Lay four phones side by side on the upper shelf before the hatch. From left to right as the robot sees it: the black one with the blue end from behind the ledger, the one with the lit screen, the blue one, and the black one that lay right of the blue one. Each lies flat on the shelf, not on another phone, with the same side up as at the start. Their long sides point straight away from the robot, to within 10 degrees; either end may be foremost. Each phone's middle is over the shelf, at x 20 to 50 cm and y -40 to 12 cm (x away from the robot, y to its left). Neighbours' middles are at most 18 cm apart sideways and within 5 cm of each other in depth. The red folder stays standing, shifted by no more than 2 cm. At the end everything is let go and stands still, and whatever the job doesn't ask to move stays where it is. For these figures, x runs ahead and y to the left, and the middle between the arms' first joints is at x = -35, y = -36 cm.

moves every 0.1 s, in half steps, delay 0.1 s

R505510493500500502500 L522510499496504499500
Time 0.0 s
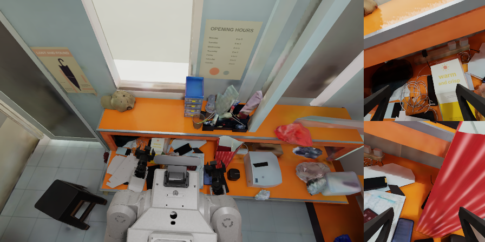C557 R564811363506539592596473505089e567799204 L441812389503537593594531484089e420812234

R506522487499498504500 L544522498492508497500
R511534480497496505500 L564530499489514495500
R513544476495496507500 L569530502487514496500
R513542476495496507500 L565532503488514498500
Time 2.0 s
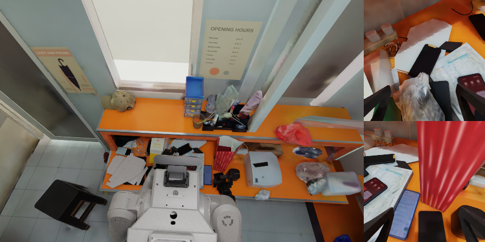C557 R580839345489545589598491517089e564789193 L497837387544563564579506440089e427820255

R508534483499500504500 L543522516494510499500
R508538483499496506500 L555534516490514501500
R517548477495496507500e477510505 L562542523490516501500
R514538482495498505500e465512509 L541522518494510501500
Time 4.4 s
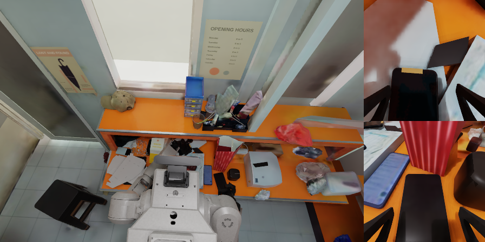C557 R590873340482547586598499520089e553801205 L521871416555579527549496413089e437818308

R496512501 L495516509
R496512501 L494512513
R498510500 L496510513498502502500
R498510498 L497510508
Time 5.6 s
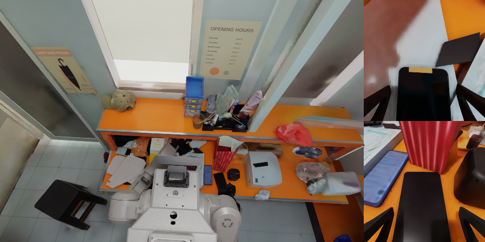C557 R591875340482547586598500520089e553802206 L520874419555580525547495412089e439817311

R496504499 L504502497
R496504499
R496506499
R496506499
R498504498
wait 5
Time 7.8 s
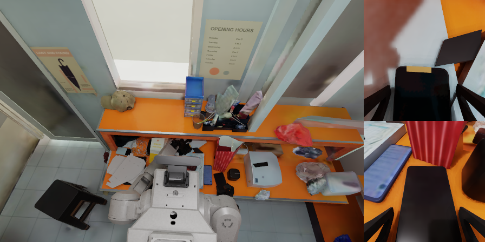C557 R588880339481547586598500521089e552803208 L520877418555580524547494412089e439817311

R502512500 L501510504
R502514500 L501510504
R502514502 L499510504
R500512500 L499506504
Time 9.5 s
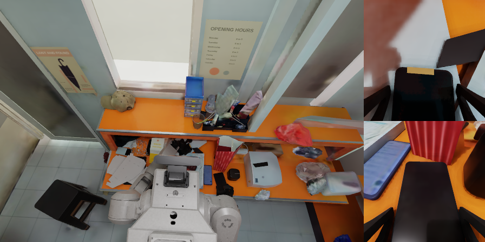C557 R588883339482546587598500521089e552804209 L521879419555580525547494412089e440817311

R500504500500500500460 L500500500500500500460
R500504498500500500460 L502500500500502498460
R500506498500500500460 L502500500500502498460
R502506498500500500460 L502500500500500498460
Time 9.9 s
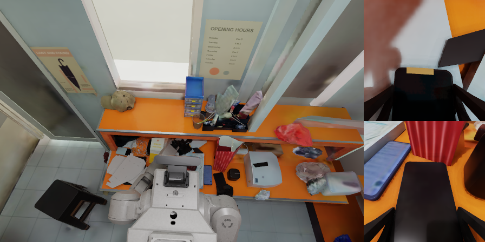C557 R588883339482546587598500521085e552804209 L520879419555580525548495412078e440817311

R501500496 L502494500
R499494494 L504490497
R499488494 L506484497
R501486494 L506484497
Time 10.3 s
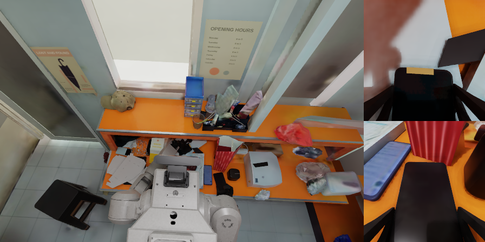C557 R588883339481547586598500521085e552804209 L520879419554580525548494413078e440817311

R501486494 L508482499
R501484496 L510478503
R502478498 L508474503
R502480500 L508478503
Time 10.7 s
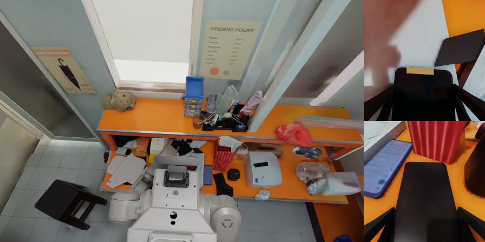C557 R588881338481548586598500521085e552803208 L521877418554581524548494413078e440817310

R502484500 L507482503
R502490500 L505488503
R502490502 L505488503
R502490502 L505488503
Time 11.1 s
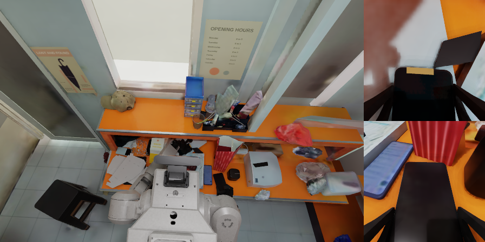C557 R588881338481548586598500521085e552802207 L521877418554580524548494413078e440817310

R502490502 L505488503
R502492502 L507488503
R502492502 L503490504
R502492502 L503494504
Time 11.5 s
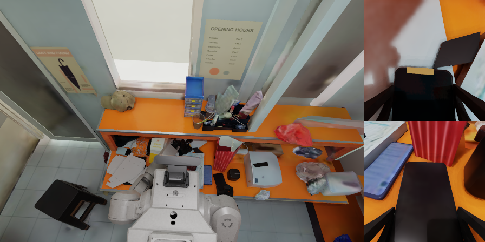C557 R588880338481548586598500521085e552802207 L521876418555580524548494412078e440817310

R500494500 L503494504
L501496504
L501496504
L501496504
L502496502
L501496504
L501496504
L501496504
L501496504
L500496502
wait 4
R499482494497496505490 L519488491499500492490
R496464488495490509490 L536480481500500484490
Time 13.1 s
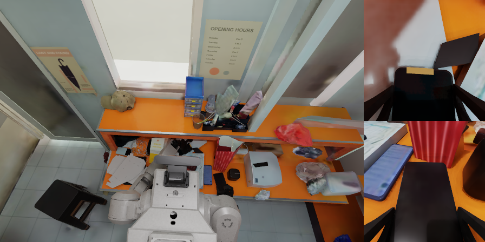C557 R587879338480547586598502522085e553801206 L522875418556580524548494412078e440818309

R497448482495486509490 L551470464499500476490
R503442479493484509490 L560468451496500472490
R503442477494484511490 L561470447494500473490
R491426477492482513490e515482480 L557456431491500469490
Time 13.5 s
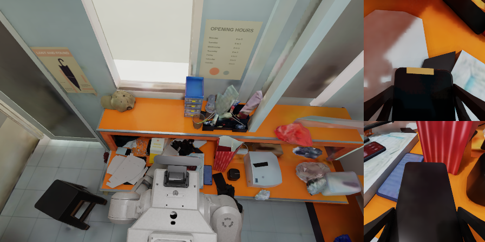C557 R586867334467547582594511532085e557798201 L531868412568569524546485412078e442820303

R484410476488480518490e509482480 L549438416491500465490
R475396483490482518490 L524426404489502465490
R466400489490484518490 L503432394486506472490
R458406490488486516490e496488488 L473440397485506480490
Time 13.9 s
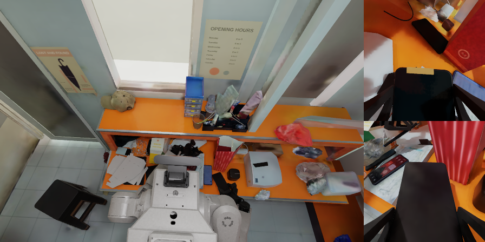C557 R581849331451548573587525542085e559794198 L538852395583553518538469413078e441822290

R455406494490488516490e481498495 L448444406486506486490
R452404507492496513490 L433448413486506490490
R441406513490496514490 L433446411487506492490
R437408513490498512490e467510507 L435444410487508492490
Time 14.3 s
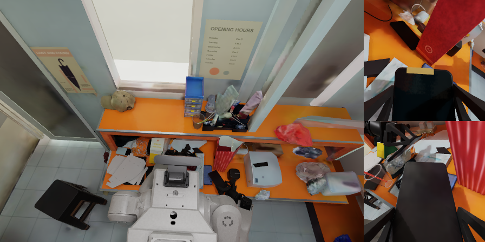C557 R572830331443548567582537544085e557793196 L527840379588547510532459415078e432823276

R439412513491500509490e461514512 L436444408487508492490
R438414519491504509490 L432440421487504494490
R439412523491502509490 L428432434487502494490
R436414530493500509490 L425420456489500495490
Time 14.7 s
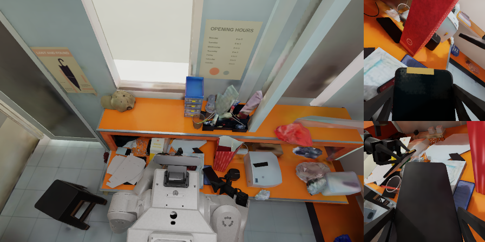C557 R559814333440550563580545540085e553795198 L514826364590543503526450417078e419820267

R435416538497500507490 L424414477492496497490
R432424546 L426412509494490501490
R433428554500502500490 L419408526493488505490e278408597
R436448550e749468529 L415402541493486507490e278392615
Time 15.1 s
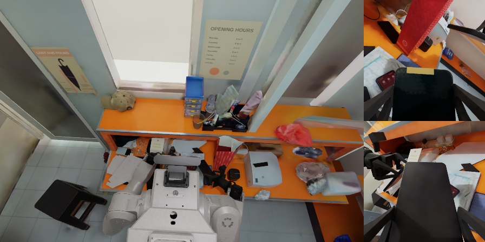C557 R549800340439546564578549539085e558799203 L505815363591541505528447420078e404815268

R429452555495500493490e741480558 L413396553493484509490e297388618
R414446559495500495490e721496589 L412394563494482511490e315384616
R423452552495498495490e691498590 L423412556495484511490e343392602
R428458559499500490490e660516612 L426414559495484511490e368400592
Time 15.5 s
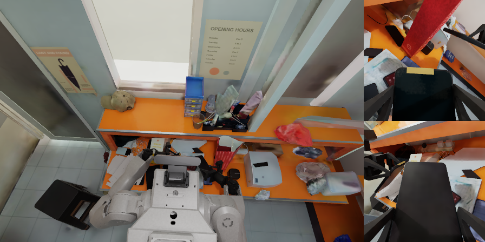C557 R543795347442548566580547537085e578798208 L496804369590542510534446423078e385806279

R426464563498500488490e632528630 L428416561495484511490e387404583
R429466567502498488490e603540643 L432418562497484510490e406412576
R449468556505498489490e580528620 L450438548499490508490e429428557
R458472559506500489490e553532618 L456450545503490508490e451446541
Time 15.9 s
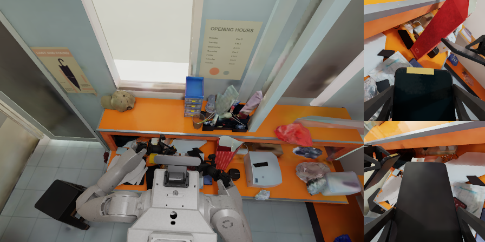C557 R533791355444551565582544536085e593802223 L486792378587547516543446428078e371794290

R461476562508500489490e527538615 L458460544501488508490
R461480566508502489490e506540614 L460460544499488506490
R473484552507502493490e513524589 L473470534501492504490e468454529
R474482554507502491490e511522593 L465476539501490506490e460444528
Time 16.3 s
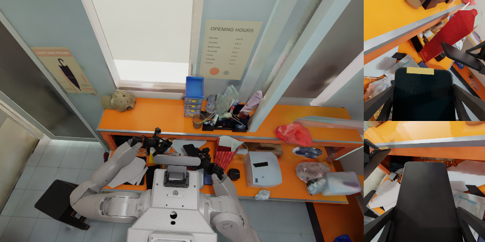C557 R525789365447552567585539537085e598808241 L481784385584550522549447431078e365786296

R470482557509502491490 L447478552500484512490
R467480565510502488490 L444474559500482512490
R477480548507502493490e510508583 L462478542501488508490e469448523
R476482546505502495490e521500586 L463488538501488508490e461434522
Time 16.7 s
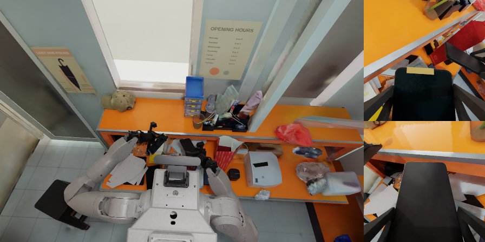C557 R519786374451552570587533536085e597812257 L472780395578555530559451436078e359778300

R475486550506500489490 L446494548500484514490
R475484566510504486490 L434486564502480516490
R477478550507502495490e506498580 L456486547501486510490e477450520
R474480544505502495490e518488582 L461498538499488510490e474444518
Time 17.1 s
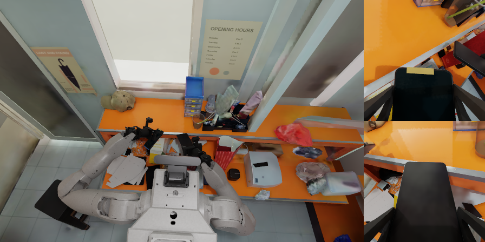C557 R513784383454552572589529536085e596813273 L464779403570561537569456443078e354769304

R477486554508502489490 L446504546500484516490
R480482572510508486490 L433498564505478518490
R477480548507504495490e499488575 L454498547503484510490e486462514
R472482542507502495490e509480576 L461506538499486510490e484456516
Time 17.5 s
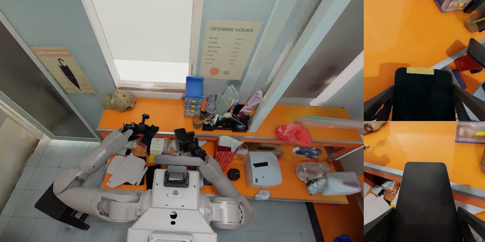C557 R507783392459552575591523534085e595812287 L455781411559567545579463451078e352762307

R477488554508504489490 L448506546500484516490
R487488577510512486490 L434498562503480518490
R479484552507506495490e487488565 L454494547504484512490
R474490542507504495490e491484562 L461506540501486510490e496476517
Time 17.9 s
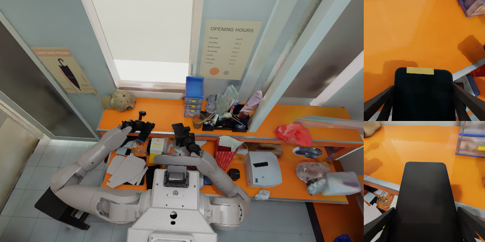C557 R502782401463551578593517532085e592810299 L444783419546573551588473460078e350758310

R484496557508510489490 L460512542500484512490e497474521
R489498578510518486490 L440508559501480518490
R481490551507510493490 L443492553504484514490
R480494541507510495490 L453490549506484511490
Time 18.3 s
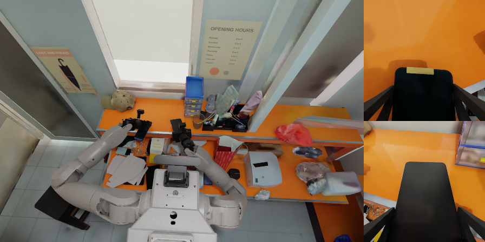C557 R498783410472550582596510527085e587810307 L436786427534577554593481469078e351755313

R491508548509516493490 L456506545502484512490e505488523
R497518563509522491490 L451514552500482514490e508486529
R496508545505514495490 L458504543500486512490
R489510536503512495490 L455492549504484512490
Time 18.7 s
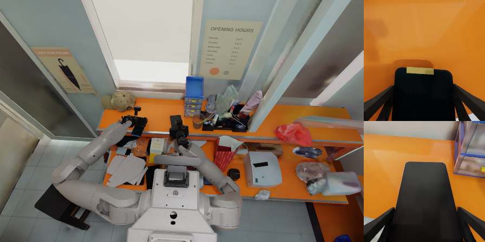C557 R497785419484547587599505516085e577812310 L428790434521580556597489479078e352754317

R492518542505516493490e435516497 L453496555504482514490
R503528552505520491490 L455512553502484514490e513492533
R492520531501512496490 L467512537499488508490e504480526
R493514523501506496490e450512489 L475508534501492506490
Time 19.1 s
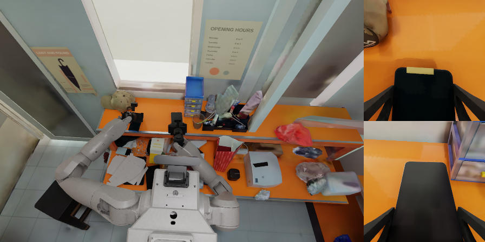C557 R495790426493546589600501507085e567814310 L421793441510581558599497487078e354754321

R500512526501506496490e450512487 L475498540505494503490
R502518526498508498490 L478500542505494503490
R499520518 L490512528e507490519
R500512514 L497514519e503484518
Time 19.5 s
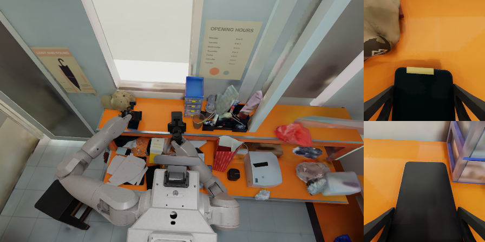C557 R495793430497547588600500504085e559816309 L417794448506580559600499491078e355753324

R502506512499502496490e463508485 L494502517
R506504513e455510482 L491496520
R501506508 L492502517
R490516499 L496510513e501488510
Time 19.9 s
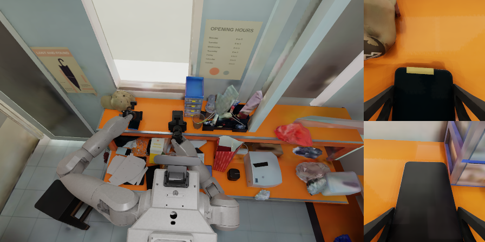C557 R496794433498546589600500502085e555817307 L417796449506580559600499491078e355751326

R501516504e478506487 L501514510e502486512
R509508507e474506486 L495500511
R511504505 L495502507
R496502499 L494506503
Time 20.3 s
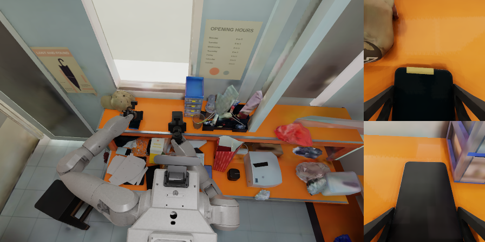C557 R497796433499547589600499502085e552818305 L418797450506580560600499490078e356750327

R496500501 L494506501
L494506501
L494506503
L494506503
L494504501
L494506501
L494506501
L496506501
L494504501
L494506501
L496506501
L496506501
L496506501
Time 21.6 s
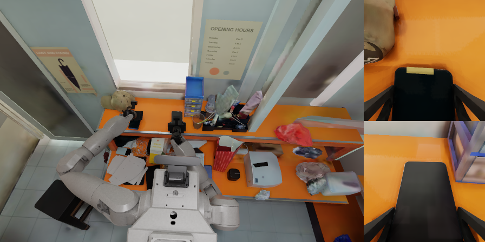C557 R496796433498547588600499502085e551818305 L418797451506580560600499490078e356750327

L496506501
L496506503
L496504501
L496504501
L496504501
L496504501
L496504501
L496504501
L496504501
L496504501
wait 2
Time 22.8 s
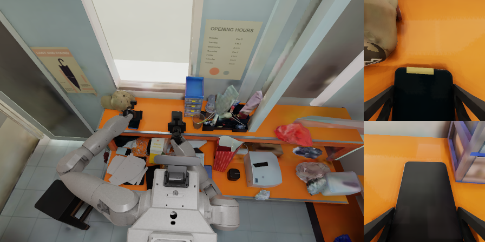C557 R496796433498547588600499502085e551818305 L417797451506580560600499491078e356750327

hold
hold
R500500500500502500514 L500500500500500502514
R500500500500502500506 L500500500500498502513
R498500498500500500505 L502500500500500500512
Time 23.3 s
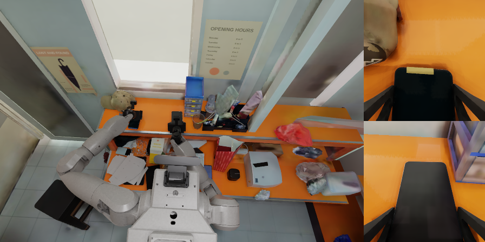C557 R496796433499547588600499502086e551818305 L416797451505580560600500491087e356750327

hold
hold
hold
hold
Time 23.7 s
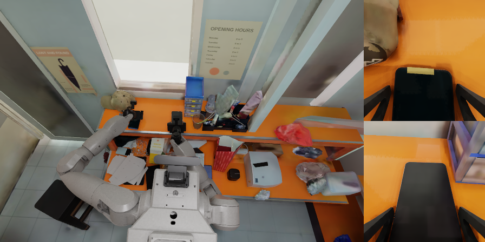C557 R496796433499546589600499502088e551818305 L417797451505580560600500491089e355750327

R501482492502500502500 L505476491
R502464488504500501500 L506454483
R512462468504496499500 L525456464502506500500
R521474452504494497500e510512460 L534458455508508499500
R528482445503492495500e519516449 L543474445506510499500
